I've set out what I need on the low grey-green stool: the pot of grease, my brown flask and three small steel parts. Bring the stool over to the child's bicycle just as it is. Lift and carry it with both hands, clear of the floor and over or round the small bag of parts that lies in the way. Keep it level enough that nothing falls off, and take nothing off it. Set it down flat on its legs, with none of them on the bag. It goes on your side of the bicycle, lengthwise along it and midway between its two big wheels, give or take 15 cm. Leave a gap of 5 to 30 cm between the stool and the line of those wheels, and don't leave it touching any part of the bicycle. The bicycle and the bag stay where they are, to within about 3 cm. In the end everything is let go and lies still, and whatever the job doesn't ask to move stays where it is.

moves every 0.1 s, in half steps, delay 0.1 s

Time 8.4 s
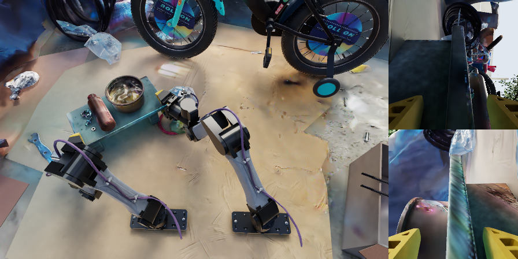C559 R459697407424500565500600500055 L386700359479501598498400501058

R499510499 L497500506
R500510500 L499504501
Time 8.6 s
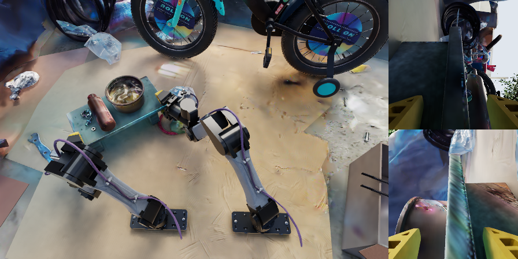C559 R458697407424500565500600500055 L385700360479501598498400500058

R500508500
R500508500
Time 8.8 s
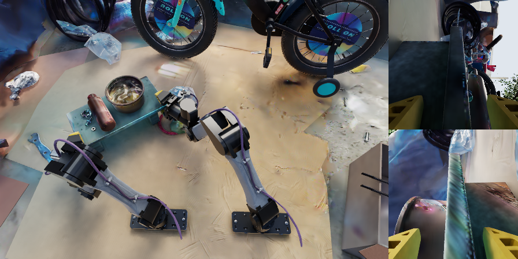C559 R458697407424500565500600500055 L385700360479501598498400501058

R500506500
R500504500
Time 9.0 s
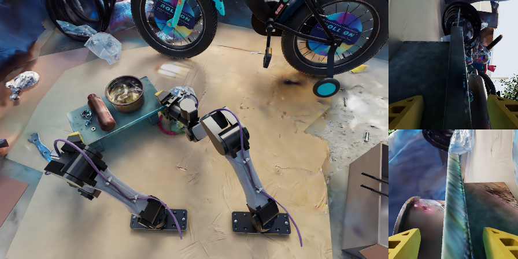C559 R458697407424500565500600499055 L385700360479501598497400501058

hold
hold
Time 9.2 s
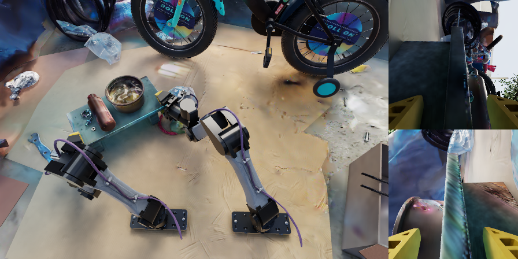C559 R458698407424501565500600499055 L385700360479501598497400501058

hold
hold
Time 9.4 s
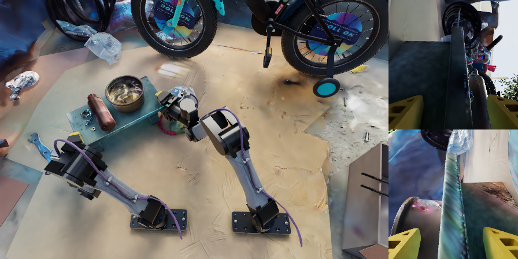C559 R458698407424501565501600499055 L385700360479501598497400501058

hold
hold
R500500500501500501460 L500498500501500501460
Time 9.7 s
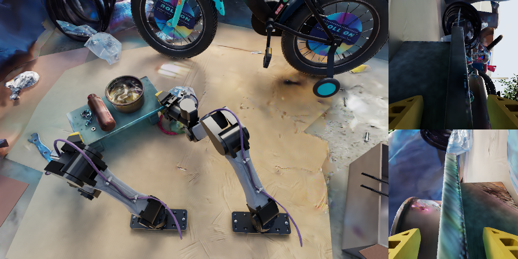C559 R458698407424502565501600498055 L385700360479501598497400501058

R500498500501500501460 L500498500501500501460
R500498500501500501463 L500498500501500501461
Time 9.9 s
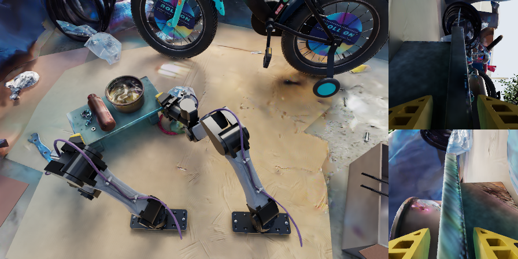C559 R458698407424502565501600498028 L385700360479501598498400500029

R500496500501500501481 L501502499500500497481
R500496500501500501482 L501502499500500497481
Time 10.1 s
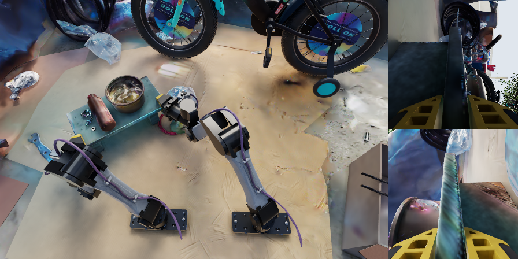C559 R458698407424502565501600498018 L385700360480501598498400500019

R500496500501500501482 L501502499500500497481
L501502499
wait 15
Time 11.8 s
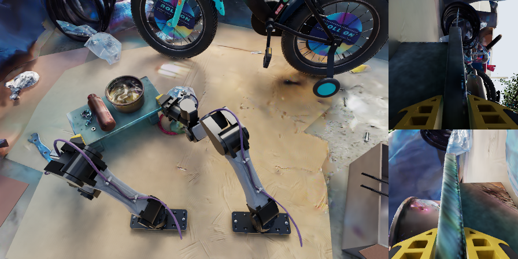C559 R458698407424501565501600499018 L385700360479501598498400500019

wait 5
R500480500506500505490 L501490501503500503490
R500464500510498507490 L501478501506500505490
R500438500515498511490 L501456499509500508490
R500414500518498513490 L501434499513500509490
R500384500518500513490 L501404499515500511490
R500352500518500513490 L501374501518500510490
R500356500516498512490 L499376501518502510490
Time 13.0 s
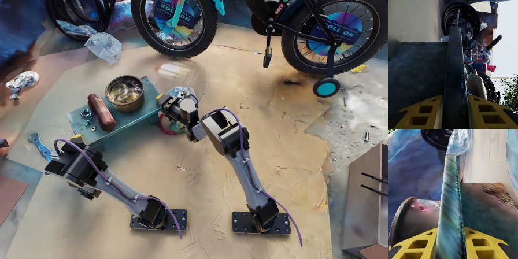C559 R458698407424502565501600499018 L385699360479502598498400501019

R500324500518498513490 L497344503520502513490
R500328497522498514490 L494348503522502517490
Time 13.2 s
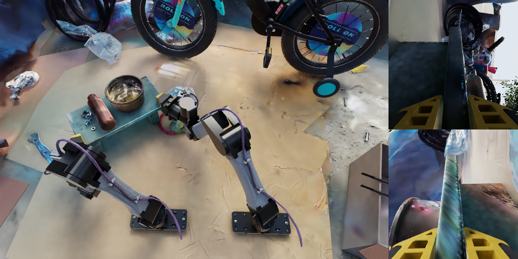C559 R458697407424505565503600496018 L386698360478504598495400503019

R500334497525498517490 L494354503524502519490
R500338497531498520490 L494358503527502524490
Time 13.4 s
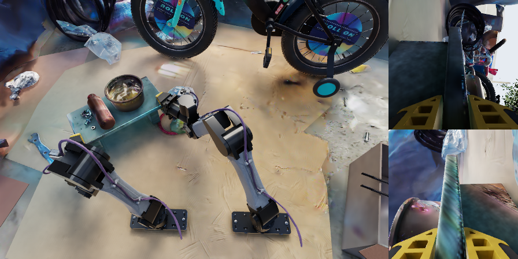C559 R458696407424508565505600493018 L386697359478507597491401505020

R500340497532498521490 L496360504527502527490
R500340497532498521490 L496360504528502528490
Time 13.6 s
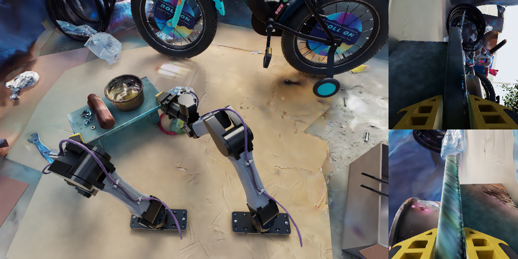C559 R458696407424509565505600492018 L386697359478507597490401505020

R500340497532498521490 L494360503528502528490
R500342497534498522490 L494364503528502528490
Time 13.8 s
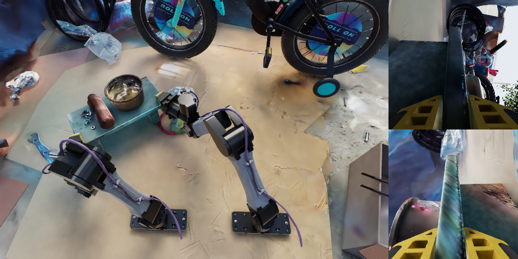C559 R459696407425510565505599491018 L386697359478508597490401505020

R500346497534498522490 L494366503527502530490
R500350497537498522490 L496370504528502531490
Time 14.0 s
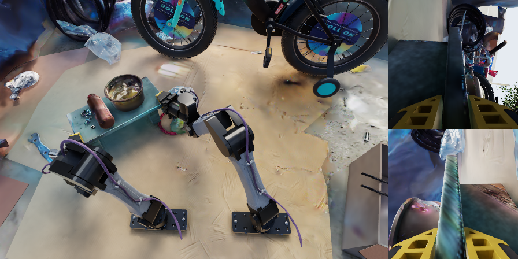C559 R459695407425511565506599490018 L386696359478508597488401505020

R500356500535498521490 L496378504528502531490
R499334499532498521490 L493356505526502531490
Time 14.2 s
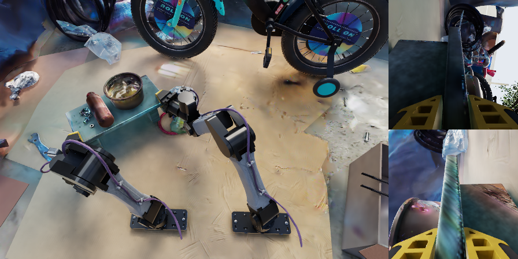C559 R459692407425509565505600492018 L386692359478506597489401504020

R499328499529498518490 L494346503523502529490
R500358500525498517490 L496372502517500526490
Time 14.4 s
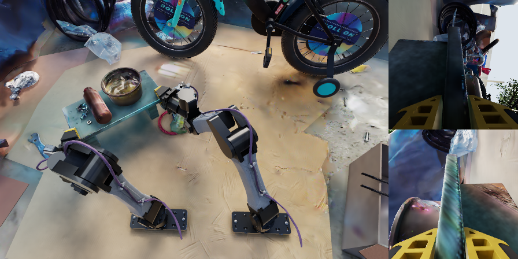C559 R458684407424505565503600495018 L385685360479502598490400500020

R501366499520500513490 L497382500513500525490
R501402499516500509490 L496420502508498521490
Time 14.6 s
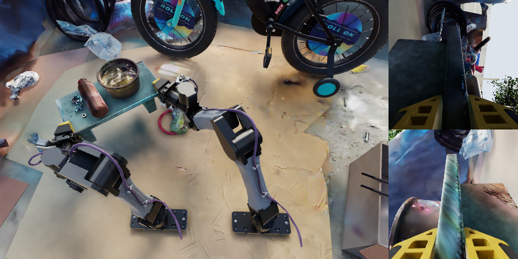C559 R458674407424500565500600500018 L385674360479497598494400495020

R500428500510500507490 L494448500504498517490
R500448500509500505490 L494468500501498517490
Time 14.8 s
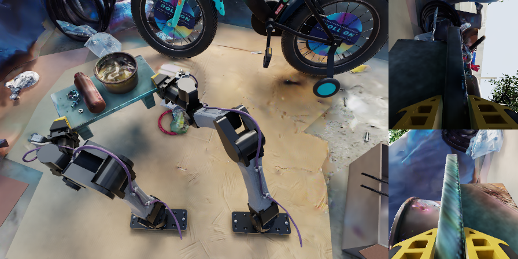C559 R458668407424498565499600501018 L385669360480495598494400494020

R500460500510500507490 L494478500502498518490
R500462500512500508490 L496478502502498518490
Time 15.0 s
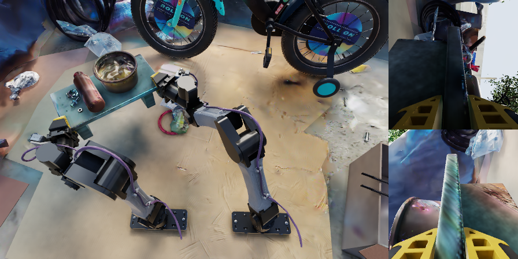C559 R458668407424500565500600500018 L385669360480496598493400495020

R500456500513500509490 L496474502505498521490
R500454500513500509490 L494470500505498521490
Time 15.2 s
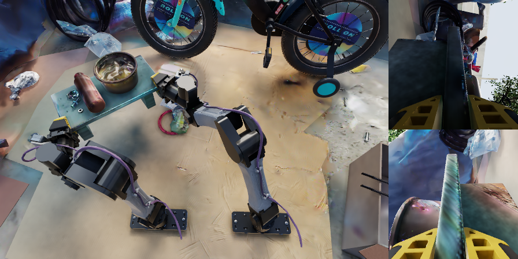C559 R458668407424501565500600499018 L385669360480497598492400495020

R500452500515500511490 L494470500505498521490
R500454500515500511490 L494470500505498521490
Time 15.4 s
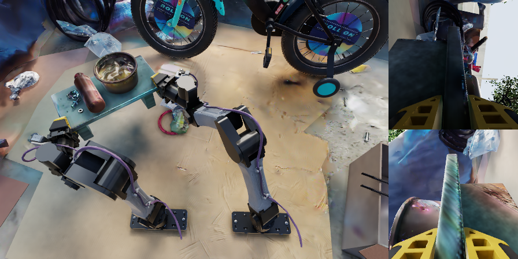C559 R458668407424501565501600499018 L385669360480497598492400496020

R500454500515500511490 L496470502505498521490
R501456499515500511490 L497472500505498521490
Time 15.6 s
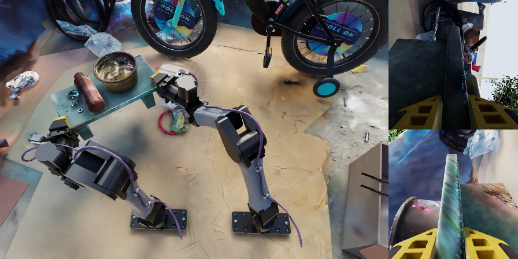C559 R458668407424501565500600499018 L385669360480497598493400495020

R501458499513500509490 L497476500504498520490
R501460499513500509490 L499480499504498520490
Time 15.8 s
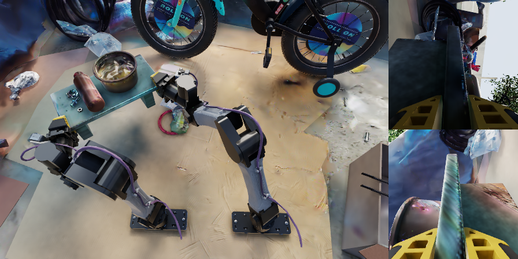C559 R458667407424501565500600499018 L385668360480497598493400495020

R501462499513500509490 L499480499504498520490
R503462497515500508490 L499482499504498520490
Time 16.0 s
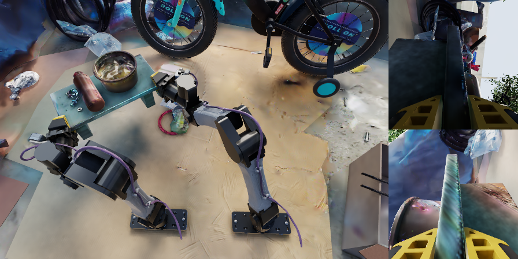C559 R458667407424501565500600499018 L385668360481496598493400495020

R503464497515500508490 L499482499505498518490
R503464497515500508490 L499482499505498518490
R513464495515502508490 L506482503505500518490
R524464492515504508490 L513482506505502518490
R549464485515510508490 L528482514505508518490
R571464478515516508490 L544482523505514518490
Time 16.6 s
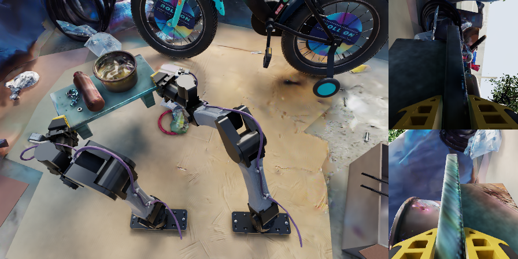C559 R458667407424501565500600499018 L385668360481496598493400495020

R590466469515520508490 L561482531505518518490
R599466468516522509490 L568482535505520518490
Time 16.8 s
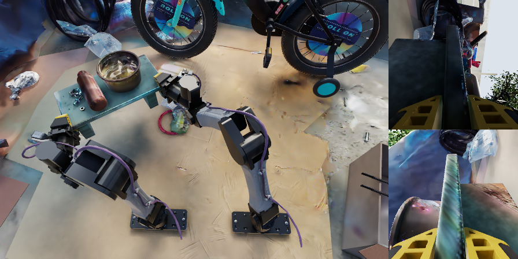C559 R463666406427502569502600498018 L388668362486496599492400495020

R588468469518518510490 L562482527507516519490
R585470466519516512490 L563482522508514518490
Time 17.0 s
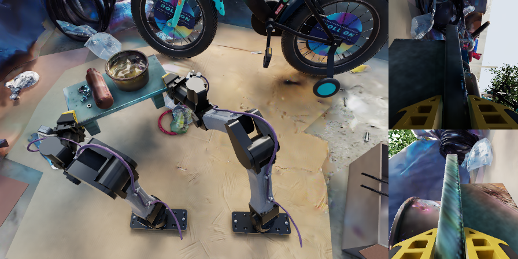C559 R471666405432503574502600497018 L393668366494496600492400496020

R586472467520516510490 L566484519508512518490
R592474464520518510490 L570488521506512517490
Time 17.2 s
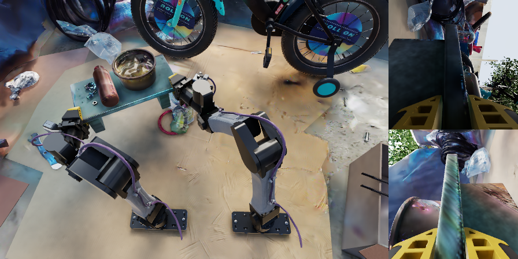C559 R478665403436503577502600497018 L398667369500496600493400496020

R571476470520512507490 L557494514508506515490
R572480471520514507490 L560496514506506514490
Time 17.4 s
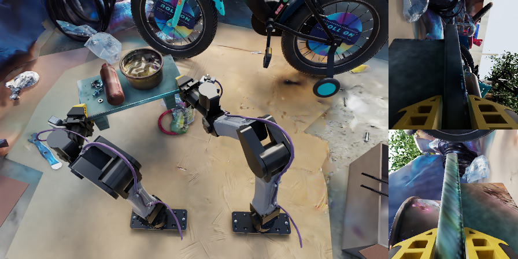C559 R485664401440502580501600498018 L403665372505495600493400496020

R575484471519514506490 L562502515506506514490
R588486466519518506490 L573506518505508513490
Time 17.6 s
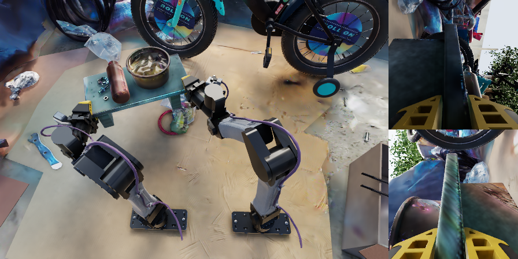C559 R490664400444502583501600498018 L407665374510495599494400495020

R569486471520514505490 L559506515506506511490
R569486474519514503490 L562506515506504511490
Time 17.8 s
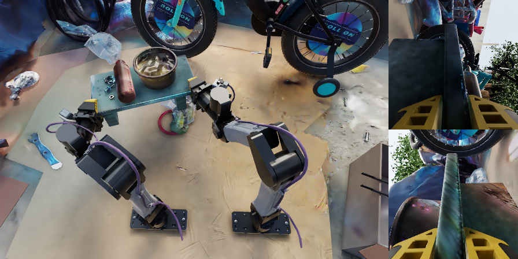C559 R497663398448502585500600498018 L413664376515495599494400495020

R574486475519514503490 L564506515506504511490
R588486469519516503490 L576508517506508511490
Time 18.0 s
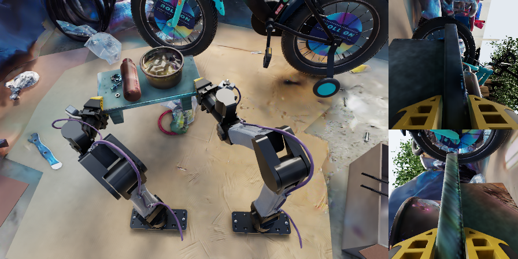C559 R502663397451502587501600498018 L417664378518494598493400496020

R571486472519512503490 L564506515506504511490
R569488474519512503490 L566508517506504511490
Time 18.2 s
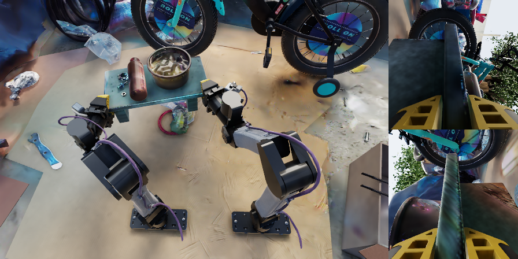C559 R509663395455502589501600498018 L423664380523494597493400496020

R571490475519512503490 L567510515506504511490
R584492473519514503490 L579512517506506511490
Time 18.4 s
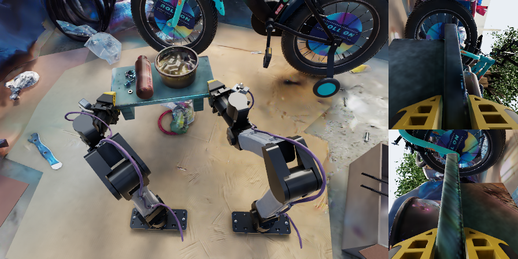C559 R514662394459501591500600499018 L428664383527494596493400496020

R567492477517510502490 L563514514506502511490
R565492478518510500490 L564514512506502511490
